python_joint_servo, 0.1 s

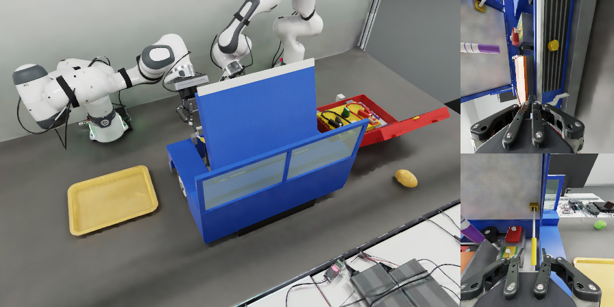R joints -43 76 108 -141 -116 81 96, 475 -193 306, 75 1 -66, 1 -100 0, 42. L joints -20 12 -54 -139 88 106 -52, 340 117 210, 90 12 -41, -41 -4 -91, 0. Camera 1335 -459 1077, -64 29 -71, 41 91 0
right.servo_j([-0.747, 1.335, 1.877, -2.462, -2.021, 1.408, 1.679])
right.gripper.move(0.042)
left.servo_j([-0.354, 0.215, -0.944, -2.429, 1.529, 1.855, -0.907])
left.gripper.move(0.000)

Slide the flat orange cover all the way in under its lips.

left.servo_j([-0.340, 0.234, -0.910, -2.379, 1.608, 1.879, -0.876])
